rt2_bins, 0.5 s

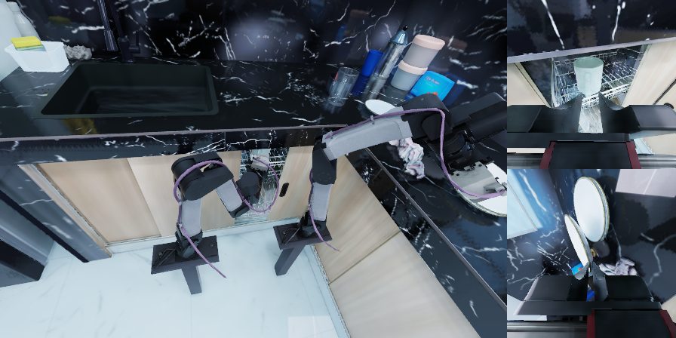R -77 -507 91, -19 -81 -55, 14 54 -83, 7. L 249 -79 -187, 91 -38 16, -39 -92 -1, 33. Camera -331 150 416, 65 -24 -72, -22 -97 11

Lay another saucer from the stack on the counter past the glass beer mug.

0 182 152 135 125 126 178 255 128 128 128 128 128 128 155
